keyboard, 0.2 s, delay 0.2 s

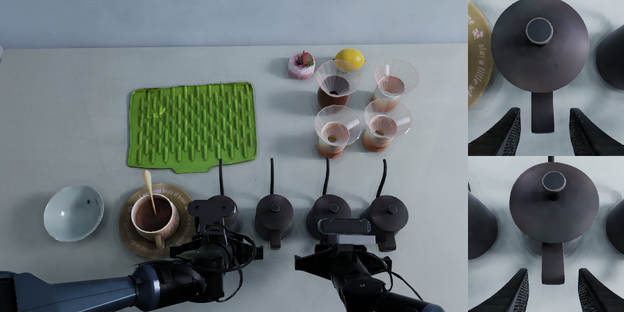R 157 778 187, 1 82 57, 100 0 -3, 39. L -61 777 197, 1 90 43, 100 0 -3, 40. Camera 862, -4 90 44, 100 4 0

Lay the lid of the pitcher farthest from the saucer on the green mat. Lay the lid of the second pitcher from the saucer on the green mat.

R> d15 r15 w7 i2 q2 L> d16 r5 w10 e8
